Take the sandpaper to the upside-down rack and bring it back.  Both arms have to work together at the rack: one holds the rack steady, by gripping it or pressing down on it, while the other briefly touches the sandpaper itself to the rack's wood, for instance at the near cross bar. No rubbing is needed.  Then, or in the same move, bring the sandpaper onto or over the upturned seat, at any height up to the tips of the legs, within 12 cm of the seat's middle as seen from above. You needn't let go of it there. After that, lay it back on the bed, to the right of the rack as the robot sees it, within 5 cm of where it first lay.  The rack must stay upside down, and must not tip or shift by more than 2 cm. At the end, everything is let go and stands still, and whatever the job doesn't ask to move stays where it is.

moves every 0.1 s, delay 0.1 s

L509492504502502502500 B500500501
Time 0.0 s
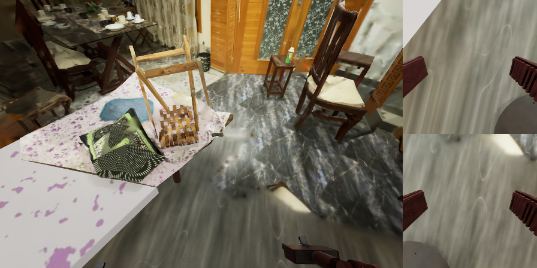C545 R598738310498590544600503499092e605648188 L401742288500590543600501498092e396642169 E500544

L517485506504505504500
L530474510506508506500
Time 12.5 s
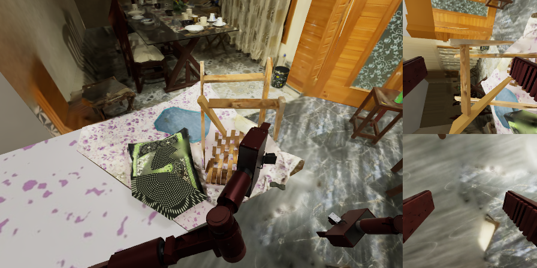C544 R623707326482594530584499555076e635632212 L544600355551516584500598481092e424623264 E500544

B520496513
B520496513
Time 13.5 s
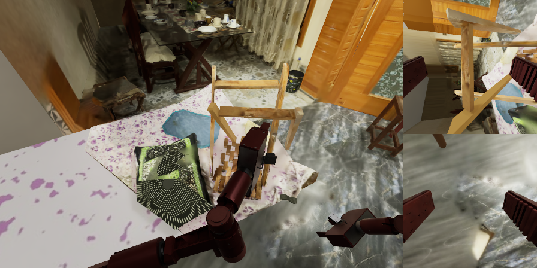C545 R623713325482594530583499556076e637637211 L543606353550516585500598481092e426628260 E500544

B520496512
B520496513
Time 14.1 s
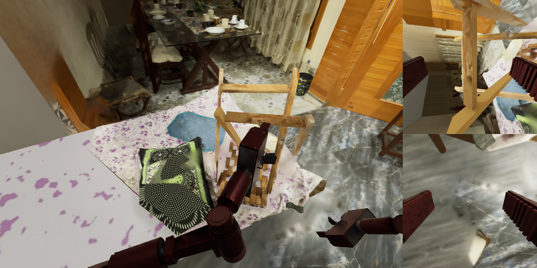C545 R623714331481594530582499557076e638638217 L544607358549516586500598481092e427629264 E500544

B520496513
B520496513
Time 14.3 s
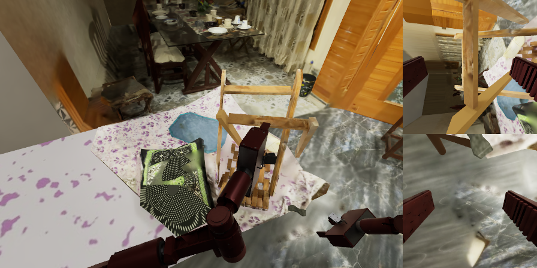C545 R624714323482594530583499556076e638638209 L545607351550516585500598481092e427629259 E500544

B520496513
B520496513
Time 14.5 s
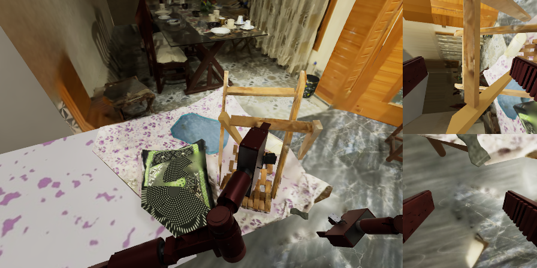C544 R623713322482594530583499555076e637637208 L544606350550516585500598481092e426628258 E500544

B520496513
B520496512
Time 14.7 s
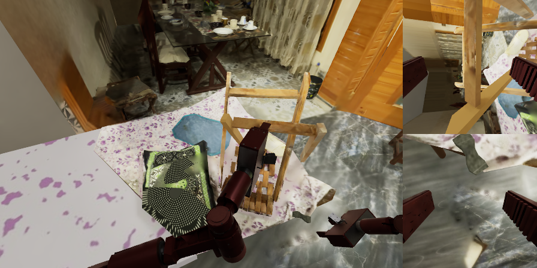C545 R622713325481594530583499556076e637637211 L543606352550516585500598481092e425628259 E500544

B520496512
B520497512
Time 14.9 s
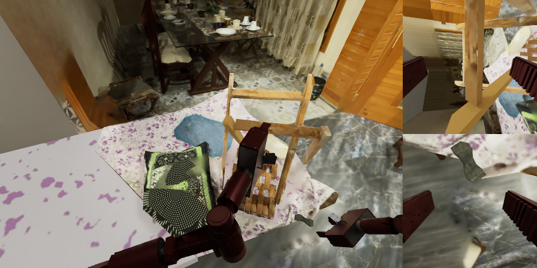C546 R625716324481594530582499557076e639640210 L545609351549516586500598481092e428631257 E500544

B520497513
B520496513
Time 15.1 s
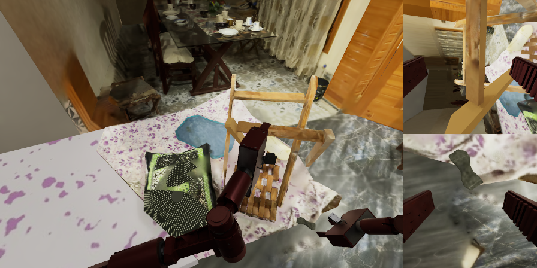C545 R626711325482594530583499555076e640635212 L547604354551516585500598481092e429627261 E500544

B520496513
B520496513
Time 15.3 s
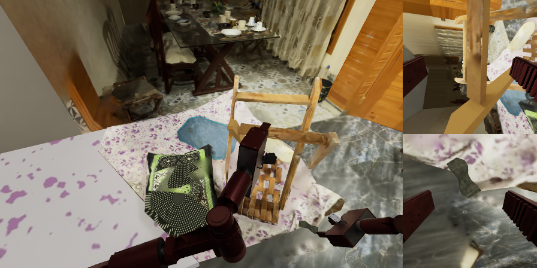C544 R629717326481594530583499556076e643642212 L549610353550516585500598481092e432633260 E500544

B515497509
B510498506
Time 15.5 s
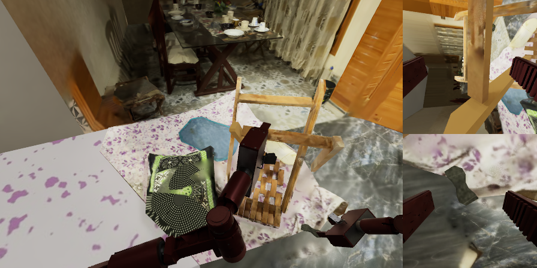C544 R624712326482594530583499555076e638636212 L545605355551516585500598481092e427628262 E500544

B506499503
hold
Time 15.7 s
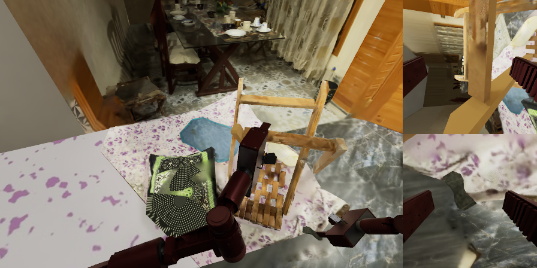C545 R624714324482594530583499555076e638638210 L545607352550516585500598481092e427630260 E500544

hold
hold
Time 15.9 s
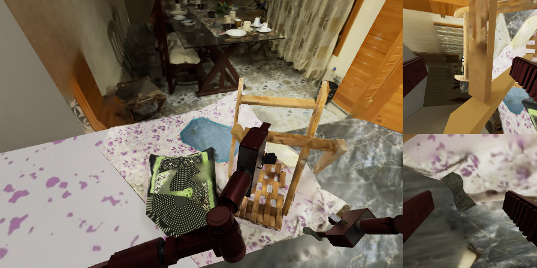C545 R624714324482594530583499555076e638638210 L545607352551516585500598481092e427630259 E500544

hold
R497505499499492499488 L502505503500499500483
R494510498498484499488 L505509506499499500483
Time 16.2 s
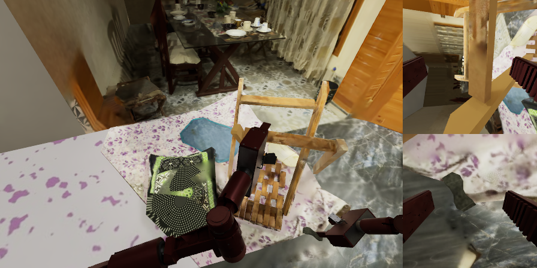C545 R624716322481594528580499560069e638638211 L545608353550516585500598481082e427630259 E500544

R493512499498484499495 L506510507499500500493e499492511
R494512500498486498500 L507508507e497490515
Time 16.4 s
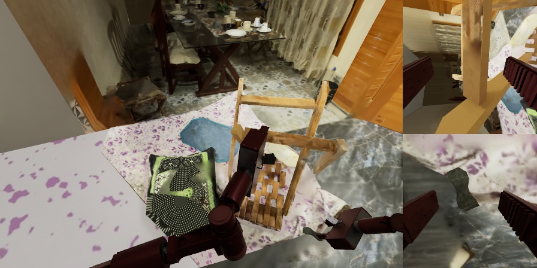C545 R622718322478595524572499570066e638638213 L547610353550517585501598480076e427628261 E500544

R496508500498489499500 L504505506
R496507501499492500500 L504504506
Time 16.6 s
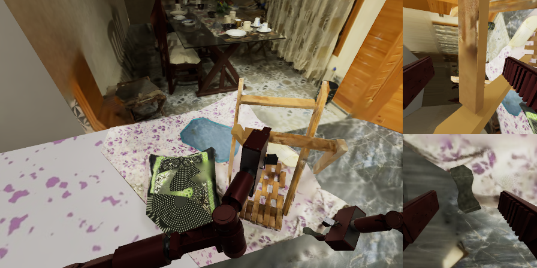C545 R621720322477595521565499576066e639638216 L548612355550517585500598480076e427627263 E500544

R496509501499494499500 L504505506
R496509500499495499500 L504504506e498490514
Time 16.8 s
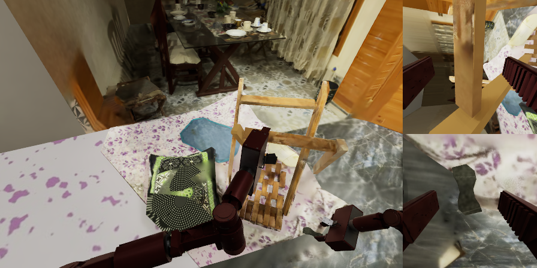C545 R621722322477595519562499579066e639638217 L548613356550517585500598480076e427626264 E500544

R497507501499496500500 L504503505e497488516
R498505500500497500500 L502501504
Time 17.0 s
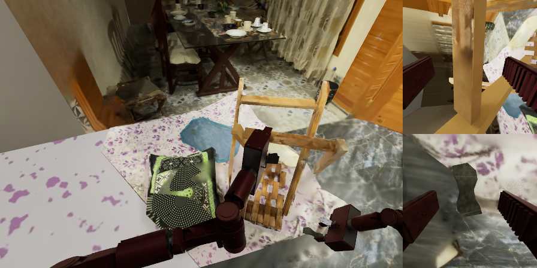C545 R621723322477596518559500580066e638638218 L550613357550516585500598481076e427624266 E500544

R499505501500499500487 L502501504500499500486
R499506500500500500487 L502501504500499500486
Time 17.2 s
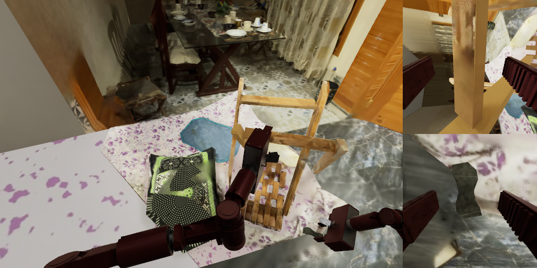C545 R621724322477596517559499581058e638638219 L549614358549517585500598480067e427624267 E500544

R498506501500500500495 L503501504500500500495e498490512
R498505501 L503501504e496488515
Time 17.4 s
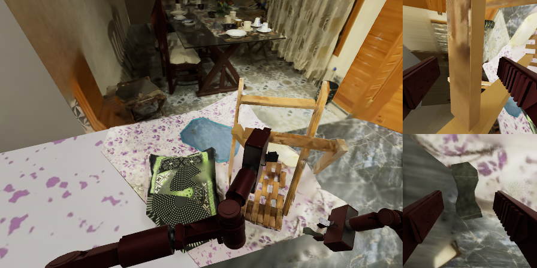C545 R620725323477596517558500581054e637638219 L551614358550517585501598480063e427622269 E500544

R498505500 L502500504
R499505500 L501500504
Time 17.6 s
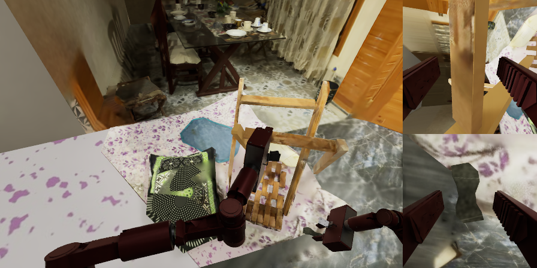C545 R620726323476596517559500581054e637638220 L551614360549517585500598480063e427620271 E500544

R499504501 L501501503
R499503501 L501501503e498492509
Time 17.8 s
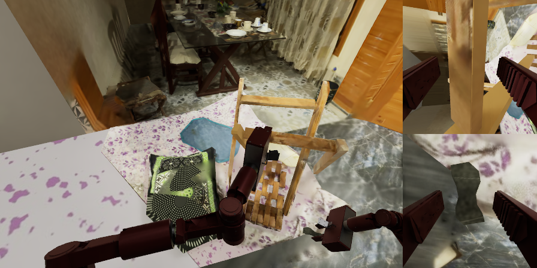C545 R620727323476596517559500581054e637638220 L551614360549517585500598481063e427619272 E500544

R500502500 L501500501e497491510
R500502500500500500493 L501499502500500501493
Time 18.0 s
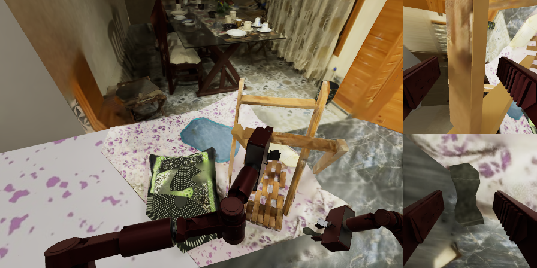C545 R620727323476596517559500581054e637639220 L552614361550517585500598480063e427618273 E500544

R499503500500500500493 L501501502500500500493
R499503500 L501501502
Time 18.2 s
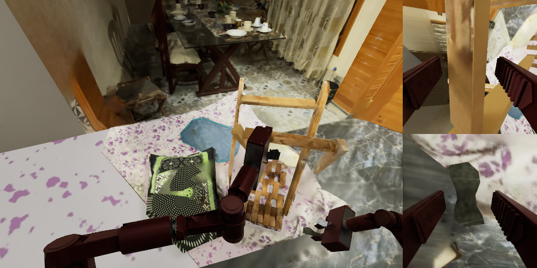C545 R620728323476596518559500581049e636639220 L551614361549517585500598480057e427617274 E500544

R500503500 L501501502e498493508
R500503500 L501501502e498491509
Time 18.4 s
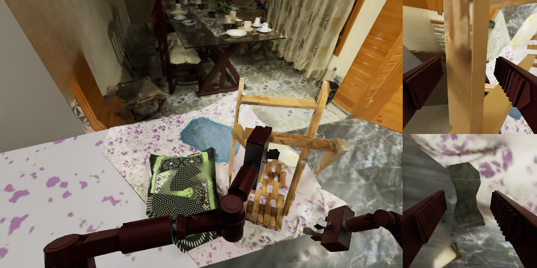C545 R620728323476596518559500581048e636639220 L552615361550517585501598480057e426616275 E500544

R499503500 L502500502
R499502500 L501501502
